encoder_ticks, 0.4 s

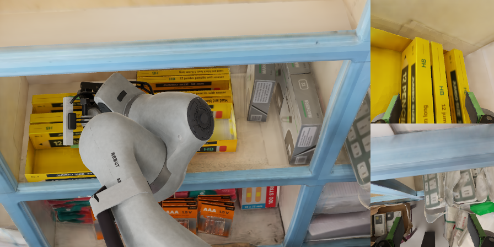R joints -3 -63 -8 -159 -4 125 -7, 350 -365 307, 50 0 -87, 1 -100 1, 88. L joints 62 -80 -101 -138 -37 136 -119, 480 209 49, 35 74 -57, 81 6 58, 87. Camera -130 -36 941, 57 2 -82, 4 -100 0
2015,1329,1955,235,1999,3475,1973,88,2755,1143,903,476,1631,3590,695,87

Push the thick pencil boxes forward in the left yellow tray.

2015,1329,1955,235,1999,3475,1973,88,2820,1141,891,527,1623,3611,688,87
